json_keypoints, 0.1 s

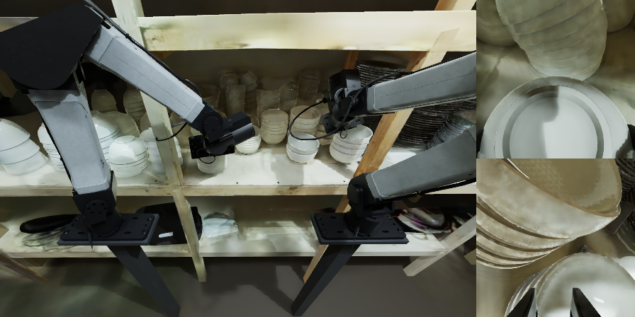R 309 -362 141, 71 -45 -55, -16 -86 49, 23. L 259 83 83, 79 22 -58, 26 -97 -1, 87. Camera -256 -4 427, 79 -1 -61, -1 -100 1
{"right": {"points": [224.4, -308.3, 207.2, 312.7, -343.5, 130.9, 305.7, -380.1, 151.6]}, "left": {"points": [165.0, 57.5, 152.3, 273.1, 31.9, 82.3, 245.8, 134.9, 83.7]}}

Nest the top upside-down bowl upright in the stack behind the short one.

{"right": {"points": [223.1, -307.5, 203.7, 310.2, -341.0, 125.1, 303.8, -378.8, 146.4]}, "left": {"points": [165.0, 57.5, 152.3, 269.6, 44.7, 82.4, 249.1, 122.2, 83.5]}}
